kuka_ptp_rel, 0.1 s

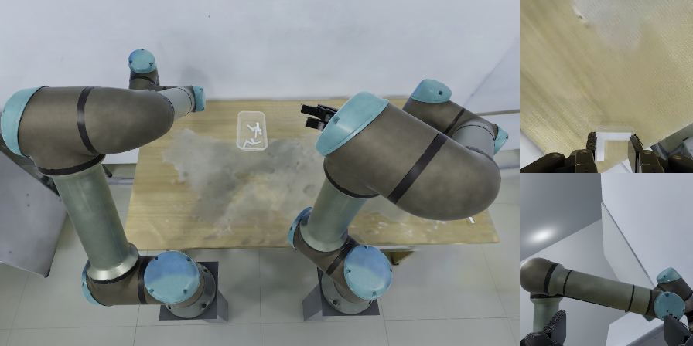R joints 47 -87 118 -11 -39 15, 356 -94 365, 12 97 22, 87 1 -50, 87. L joints 89 -62 105 -144 -79 -52, 634 406 48, 19 19 -96, -80 60 -3, 31. Camera -153 26 994, 48 -1 -88, -2 -100 0

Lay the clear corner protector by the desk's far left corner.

R: GRIP(87.4)
L: PTP_REL {A1 -0.05, A2 -0.11, A3 0.12, A4 -0.17, A5 -0.15, A6 -0.10}
L: GRIP(0.0)
